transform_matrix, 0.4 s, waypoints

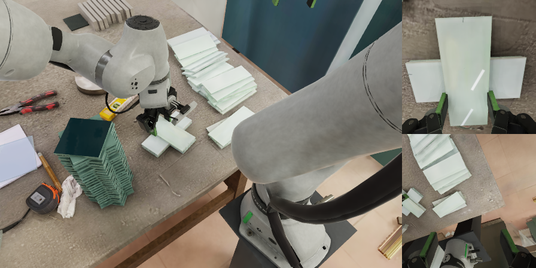R 299 -587 322, 2 16 -99, -44 -89 -15, 91. L 382 -222 26, 0 0 -100, -30 95 0, 61. Camera -122 -1 710, 48 -35 -80, -59 -81 1
right matrix: 0.899 -0.437 0.022 0.299 -0.435 -0.887 0.155 -0.587 -0.048 -0.150 -0.988 0.322; gripper: 0.091
left matrix: -0.953 -0.303 -0.001 0.382 -0.303 0.953 -0.001 -0.222 0.001 -0.001 -1.000 0.026; gripper: 0.061

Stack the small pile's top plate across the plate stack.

right matrix: 0.899 -0.437 0.022 0.299 -0.435 -0.887 0.155 -0.587 -0.048 -0.149 -0.988 0.322
left matrix: -0.953 -0.303 -0.001 0.382 -0.303 0.953 0.003 -0.220 0.000 0.003 -1.000 0.026; gripper: 0.081
